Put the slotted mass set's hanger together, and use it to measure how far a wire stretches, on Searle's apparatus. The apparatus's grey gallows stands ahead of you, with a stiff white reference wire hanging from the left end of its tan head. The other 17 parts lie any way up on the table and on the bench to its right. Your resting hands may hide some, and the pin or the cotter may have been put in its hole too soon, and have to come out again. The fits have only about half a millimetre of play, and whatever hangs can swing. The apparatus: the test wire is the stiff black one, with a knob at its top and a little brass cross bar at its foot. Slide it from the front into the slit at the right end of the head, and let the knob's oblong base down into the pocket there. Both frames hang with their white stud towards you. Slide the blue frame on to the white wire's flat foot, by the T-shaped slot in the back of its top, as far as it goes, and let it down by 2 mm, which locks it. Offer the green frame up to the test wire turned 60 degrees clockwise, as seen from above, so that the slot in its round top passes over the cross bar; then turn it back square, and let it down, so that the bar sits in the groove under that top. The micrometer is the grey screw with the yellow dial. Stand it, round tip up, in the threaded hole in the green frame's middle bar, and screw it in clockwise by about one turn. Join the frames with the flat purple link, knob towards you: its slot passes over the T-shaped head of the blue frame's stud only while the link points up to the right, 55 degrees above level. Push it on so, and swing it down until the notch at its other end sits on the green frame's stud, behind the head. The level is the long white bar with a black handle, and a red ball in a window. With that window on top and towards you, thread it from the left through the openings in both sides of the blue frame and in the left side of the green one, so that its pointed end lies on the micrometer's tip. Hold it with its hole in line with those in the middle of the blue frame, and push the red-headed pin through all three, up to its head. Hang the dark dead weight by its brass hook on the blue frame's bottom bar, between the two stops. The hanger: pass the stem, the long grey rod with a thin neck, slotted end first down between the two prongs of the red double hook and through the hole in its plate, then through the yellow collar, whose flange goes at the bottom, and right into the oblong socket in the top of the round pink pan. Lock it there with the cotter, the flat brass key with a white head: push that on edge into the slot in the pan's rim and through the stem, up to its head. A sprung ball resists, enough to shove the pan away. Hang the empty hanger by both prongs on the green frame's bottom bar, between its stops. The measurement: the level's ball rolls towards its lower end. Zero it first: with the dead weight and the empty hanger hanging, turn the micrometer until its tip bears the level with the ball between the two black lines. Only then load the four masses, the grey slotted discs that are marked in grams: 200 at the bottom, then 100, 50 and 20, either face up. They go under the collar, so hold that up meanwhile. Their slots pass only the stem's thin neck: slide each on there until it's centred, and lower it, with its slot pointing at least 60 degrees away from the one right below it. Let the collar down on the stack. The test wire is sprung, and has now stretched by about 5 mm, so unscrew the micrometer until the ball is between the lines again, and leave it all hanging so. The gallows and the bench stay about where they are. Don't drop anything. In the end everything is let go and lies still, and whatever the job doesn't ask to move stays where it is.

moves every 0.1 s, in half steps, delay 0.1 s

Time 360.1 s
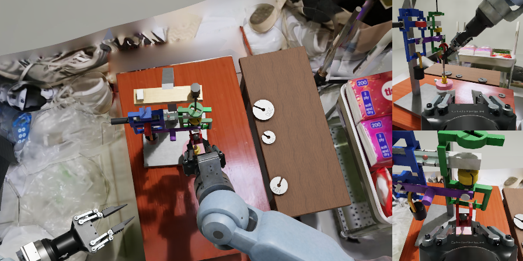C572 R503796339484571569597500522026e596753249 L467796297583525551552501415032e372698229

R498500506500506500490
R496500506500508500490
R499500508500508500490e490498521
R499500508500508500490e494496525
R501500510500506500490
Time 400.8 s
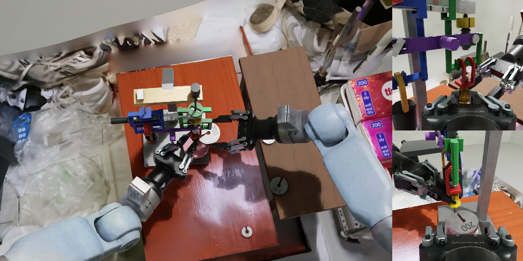C572 R510812347414551509511501599058e603745259 L505802346557525578581500441018e397732250

hold
hold
hold
R498498500
R494498498500502498490
R496498498
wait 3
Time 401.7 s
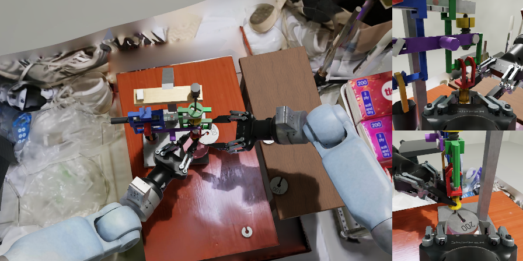C572 R509811347415551509512501599058e603746258 L505802346557525578581500441018e397732250

hold
R494500498
R490500497
R486500495
R483500493
R483500491
R485500493
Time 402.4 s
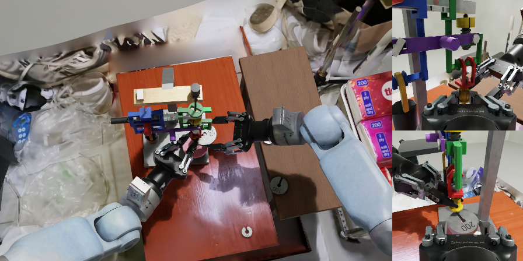C572 R507811346415552510512501599058e603746258 L505802346557525578581500441018e397732250

R485500493
R483500491
R483500491
R483500493
R483500493
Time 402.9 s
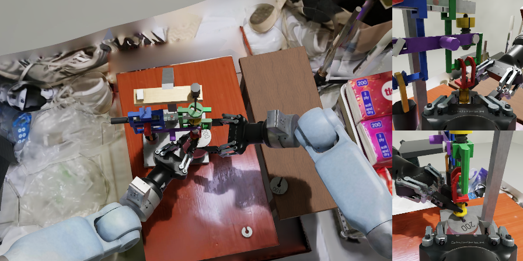C572 R504811345415552510512501599058e602747257 L505802346557525578581500441018e397732250

R483500493
R490500495
R496500496
hold
hold
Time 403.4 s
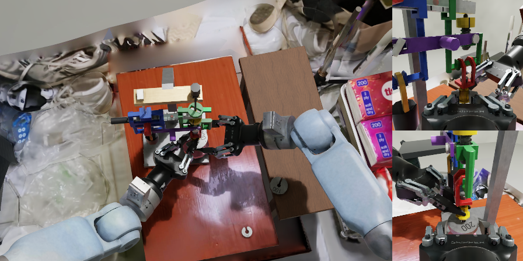C572 R502811344415551510512501599058e601747257 L505802346557525578581500441018e397732250

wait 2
R498506500
R498512500
R500514500
R500514502
R500514502
R498512500
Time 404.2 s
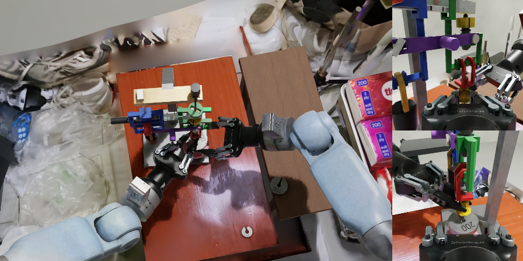C572 R502814344415551509512501599058e600748257 L505802346557525578581500441018e397732250

R500512502
R500514502
R500512500
R500512500
R498514502
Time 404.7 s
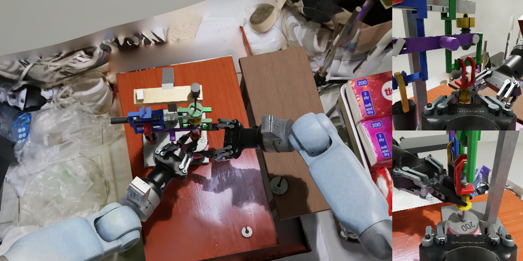C572 R502817344415551509512501599058e599748257 L505802346557525578581500441018e397732250

R498514502
R500512502
R500514502
R500514500
R498514500
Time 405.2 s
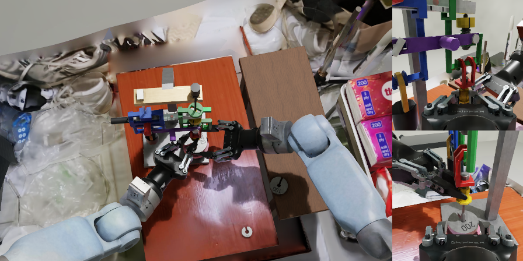C572 R502820344415551509512501599058e598749258 L505802346557525578581500441018e397732250

R500514502
R500512502502500500490
R500506502
hold
hold
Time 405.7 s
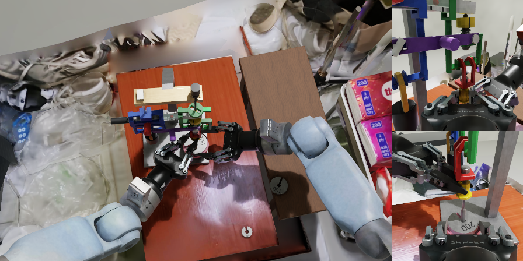C572 R502822344415551510512500599058e597749258 L505802346557525578581500441018e397732250

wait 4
R500500500500500500514
R500500500500500500514
R500500500500500500512
hold
hold
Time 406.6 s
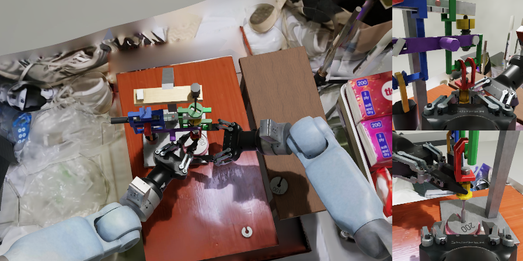C572 R502822344415551510512500599070e597749258 L505802346557525578581500441018e397732250

hold
hold
hold
hold
hold
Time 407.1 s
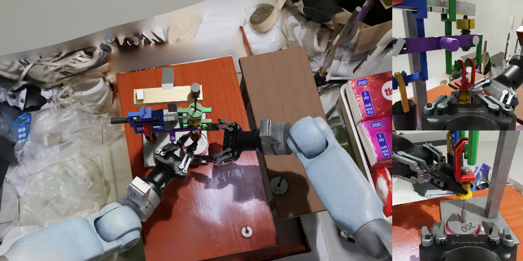C572 R502822344415551510512500599071e597749258 L505802346557525578581500441018e397732250

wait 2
R516490497
R532482496
R556474492500504500500
R563470487
R549480486500502498500
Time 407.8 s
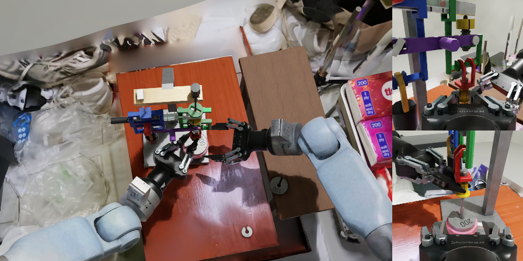C572 R509818343415551511513500599071e602747254 L505802346557525578581500441018e397732250

R545494479500512500489
R550504464500524502489
R559516452498526498492
R555510452500524500500
R555506456502524502500
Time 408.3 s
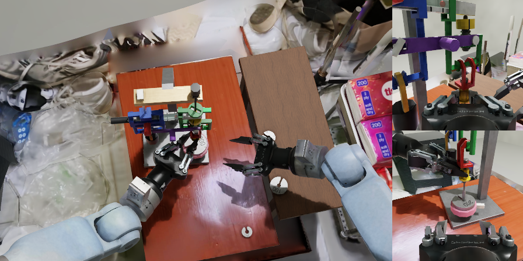C572 R524818336419551527531500595060e613743236 L505802346557525578581500441018e397732250

R555512454500524500500
R555510456500524500500
R557508456500526500500
R557510456498524500500
R553510456500524500500
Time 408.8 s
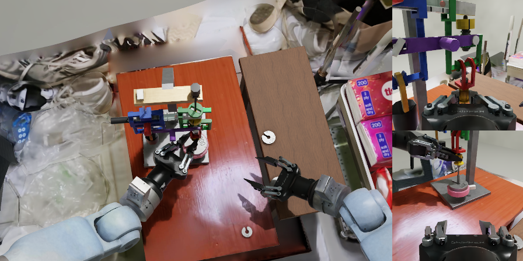C572 R537822326426551544551500586060e618738218 L505802346557525578581500441018e397732250

R557510460500526500500
R553512456498524500500
R555510456500524500500
R557510458500526502500
R555512456500526500500
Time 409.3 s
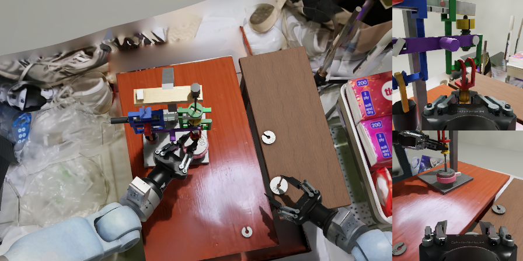C572 R552824317438551559569499573060e619731202 L505802346557525578581500441018e397732250

R548516466500524500500
R538516475500520500500
R535516481500518500500
R527514486498514500500
R510512499498506500500
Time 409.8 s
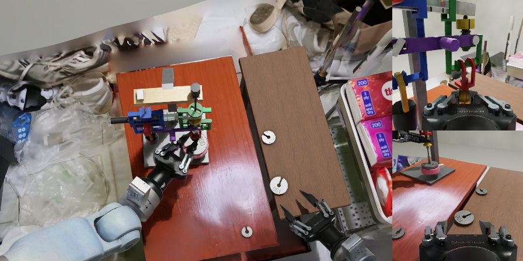C572 R562828310450551570581500558060e615729191 L505802346557525578581500441018e397732250

R499510510
R493508513
R493510509
R493510509
R493510511
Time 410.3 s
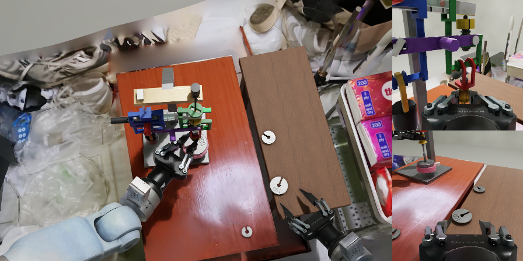C572 R561830312451551571582500557060e613731192 L505802346557525578581500441018e397732250

R493510509
R496506504
R500504500
R500504498
hold
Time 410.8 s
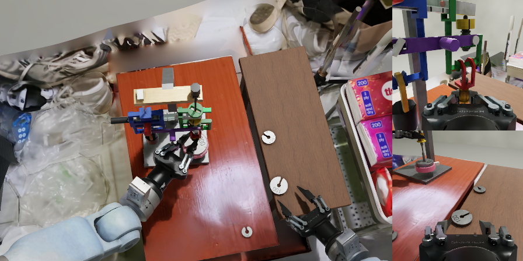C572 R560831314451551571582500557060e612733194 L505802346557525578581500441018e397732250

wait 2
R492510507
R487514515500496500500
R485514519
R495508512
R494508506498498500500
R492510507
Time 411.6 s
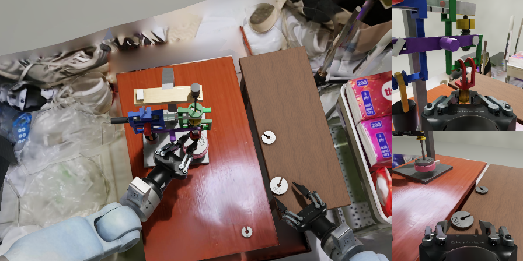C572 R558834317450551570581500558060e611736197 L505802346557525578581500441018e397732250

R493508511
R493508509
R493508509
R493508511
R496504506
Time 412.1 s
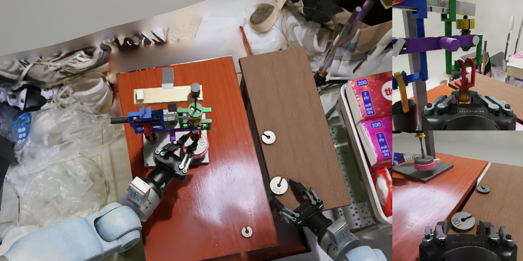C572 R556835319450551570581500559060e610738199 L505802346557525578581500441018e397732250

hold
hold
hold
R500502498500500500460
R500502498500500500460
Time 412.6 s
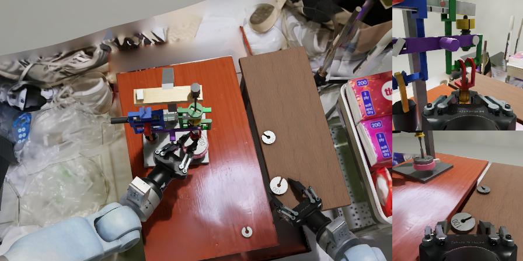C572 R556836320449551570581500559050e609738199 L505802346557525578581500441018e397732250

R500500498500500500460
R500500498500500500460
R500500498500500500460
R500500500500500500460
hold
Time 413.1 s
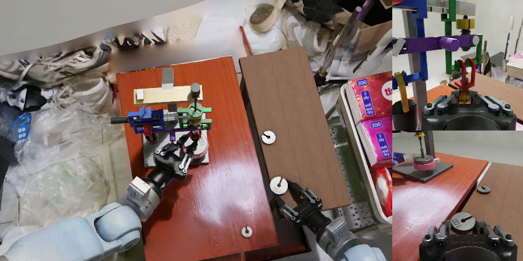C572 R556836320449551570581500559046e610738199 L505802346557525578581500441018e397732250

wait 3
R500480498
R500462498
R485442509502492500490
R469432516502486502490
R449444522502476502490
R436464523502470500490
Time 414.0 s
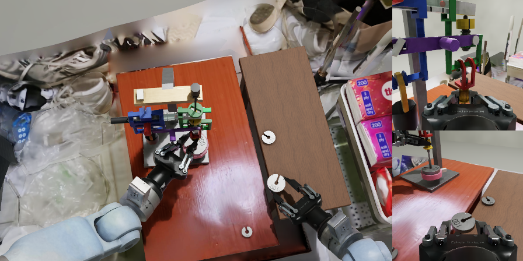C572 R552826320444552565576501565046e614735200 L505802346557525578581500441018e397732250

R446476524502476500490
R446478524502476502490
R437480521502470502490
R450480524502476500490
R452482524502476500490
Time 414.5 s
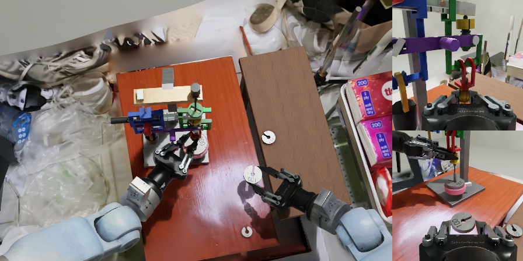C572 R536821325430551550558501581046e616738212 L505802346557525578581500441018e397732250

R439482521500470500490
R450480524500476500490
R450480526502476500490
R441484520500472500490
R450480524502478500490
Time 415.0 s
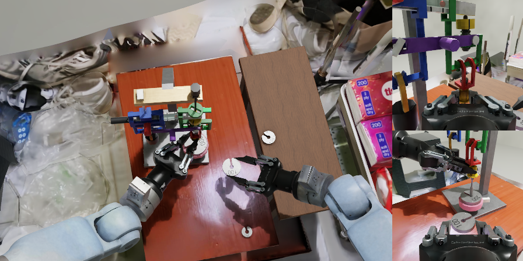C572 R522817328420551531537501593046e615742227 L505802346557525578581500441018e397732250

R453482521502478500490
R455488515500478500490
R457484521500480502490
R467488516500484500490
R483494511502492500490
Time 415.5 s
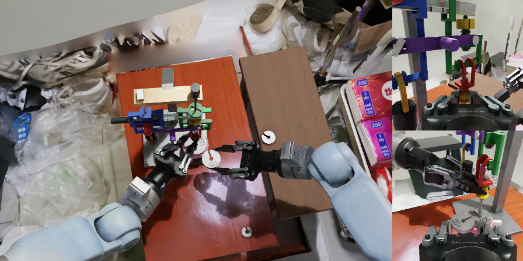C572 R511813332415551515518501598046e610745241 L505802346557525578581500441018e397732250

R487494513502496500490
R487498511500496500490
R483492515500496502490
R487496513500496500490
R489496513500496500490
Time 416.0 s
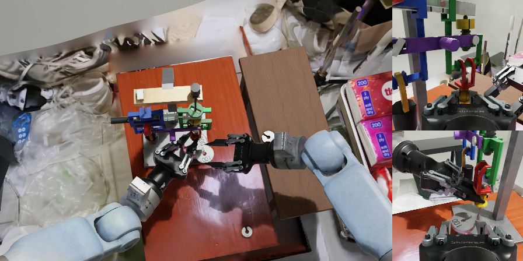C572 R507812335415551511514501599046e607746247 L505802346557525578581500441018e397732250

R489494513
R489496513500496500490
R490498507
R494496506
hold
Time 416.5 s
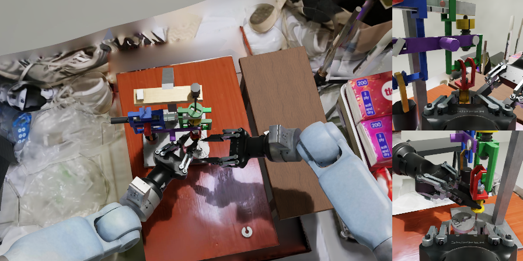C572 R505812337415551509511501599046e605747251 L505802346557525578581500441018e397732250

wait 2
R498498506
R497498510
R497498508
R498500504
hold
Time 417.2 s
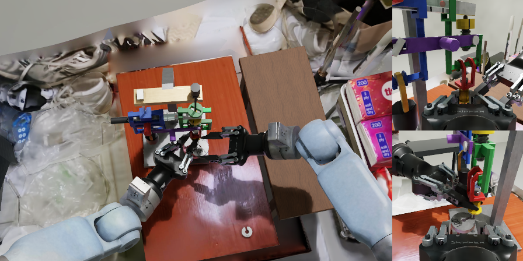C572 R504812338415551509511501599046e605747252 L505802346557525578581500441018e397732250

hold
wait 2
R496498506
R495500510
R497500508
R497500508
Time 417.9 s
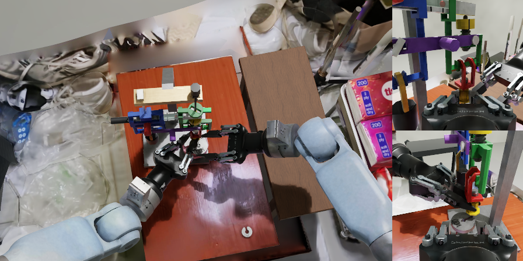C572 R504812339415551509511501599046e604747253 L505802346557525578581500441018e397732250

R495500512
R497498510
R497500508500502498490
R495502510
R495498510
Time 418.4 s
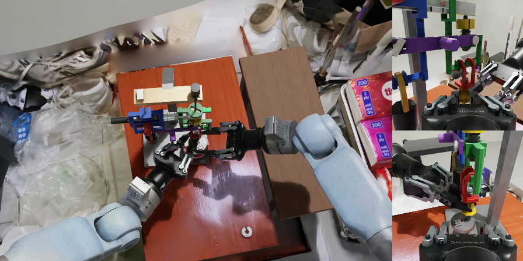C572 R503812342415552509511501599046e602747255 L505802346557525578581500441018e397732250

R495496510
R495500512
R495500508
hold
hold
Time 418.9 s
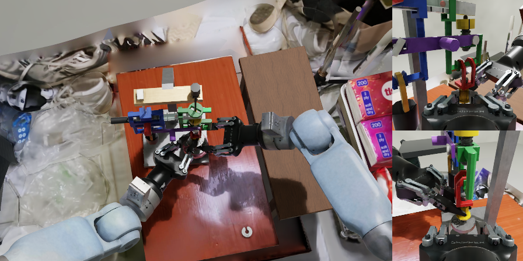C572 R501811344415552510512501599046e601748256 L505802346557525578581500441018e397732250

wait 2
R502506500
R502512500
R500512500
R500512502
R500512502
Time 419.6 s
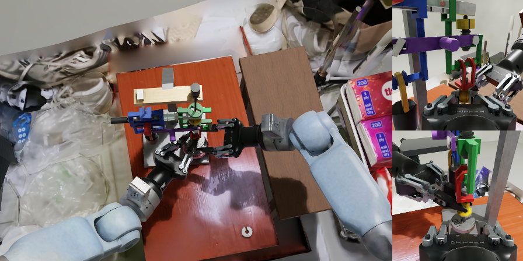C572 R502814344415552509512501599046e600748256 L505802346557525578581500441018e397732250

R500510502
R500510502
R500512502
R500512502
R498512502
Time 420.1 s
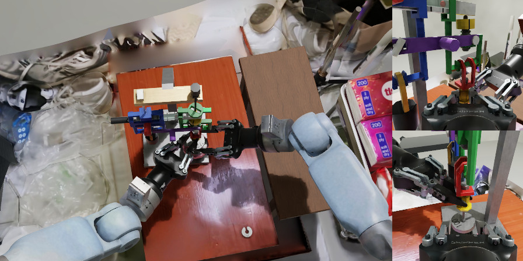C572 R502817344415552509512501599046e599748257 L505802346557525578581500441018e397732250

R498512502
R500510502
R500510502
R500512502
R500510502
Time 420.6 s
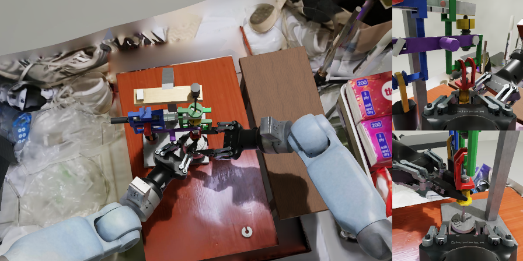C572 R502820344415552509512501599046e598749257 L505802346557525578581500441018e397732250

R500506502
hold
hold
hold
hold
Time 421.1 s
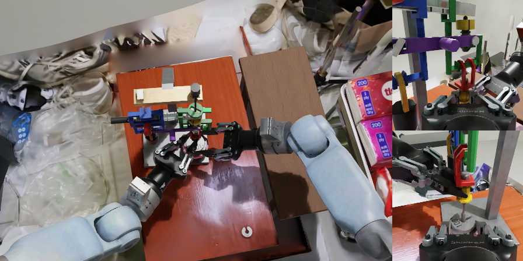C572 R502821344415552509512501599046e597749258 L505802346557525578581500441018e397732250

hold
hold
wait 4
R500500500502500500514
R500500500502500500514
R500498498500498500513
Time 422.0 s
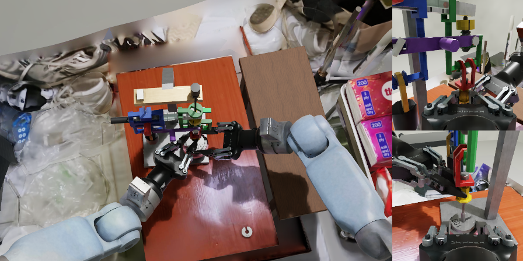C572 R502821344415552510512500599050e597749258 L505802346557525578581500441018e397732250

R500500498498498500505
hold
hold
hold
hold
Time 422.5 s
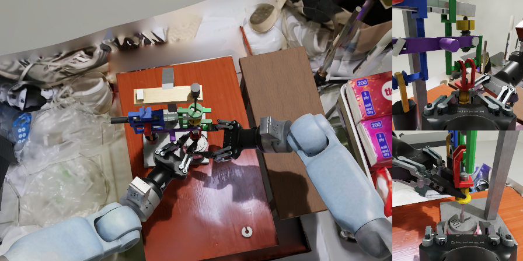C572 R502821344415552509511501599059e598749258 L505802346557525578581500441018e397732250

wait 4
R518490497
R534482494
R556474496502504498500
R562468495502506500500
R546476497
R548496498500516500490
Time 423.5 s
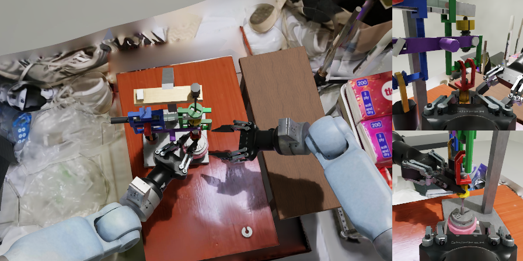C572 R512816343415552511513501599059e605746253 L505802346557525578581500441018e397732250

R560508498500528500490
R554514492500522500493
R550510494502524500500
R560508500502532502500
R551514490500522500500
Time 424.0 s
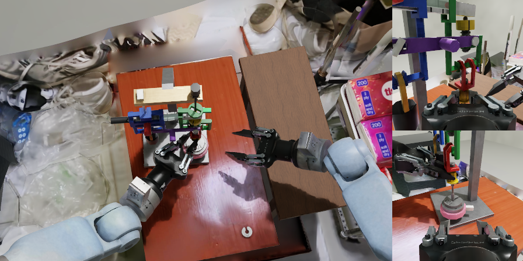C572 R525818343419551529534500594050e611745241 L505802346557525578581500441018e397732250

R550512494500522500500
R560508502502530500500
R550512494500524500500
R548512492500524500500
R562510501502530500500
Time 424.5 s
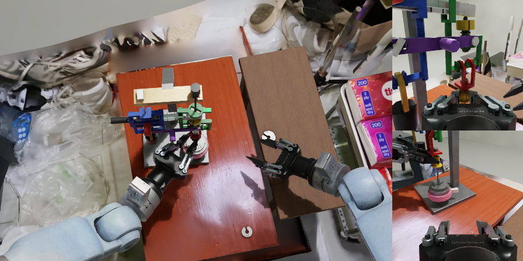C572 R539822341428551546554501584050e613743227 L505802346557525578581500441018e397732250

R550514492500522500500
R548510494502524500500
R554506502502528500500
R546512493500522500500
R534512505502520500500
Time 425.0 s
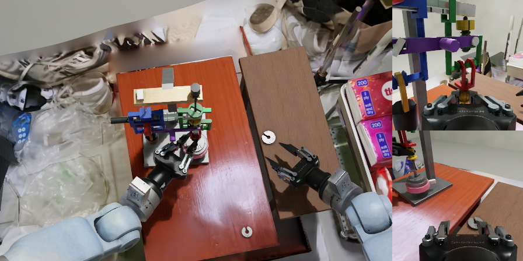C572 R552825340440551562572500569050e612742216 L505802346557525578581500441018e397732250

R527514514502518502500
R523518514500516502500
R521512510500510500500
R505506514
R499504516
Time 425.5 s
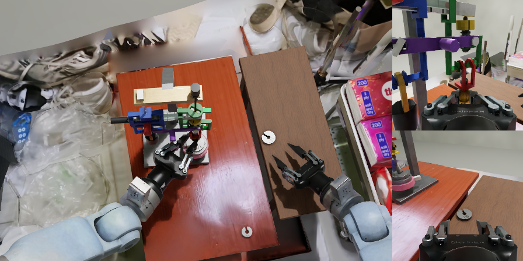C572 R557829342448551568580501560050e609744213 L505802346557525578581500441018e397732250

R493506515
R493508513
R495506512
R495506512
R497506510
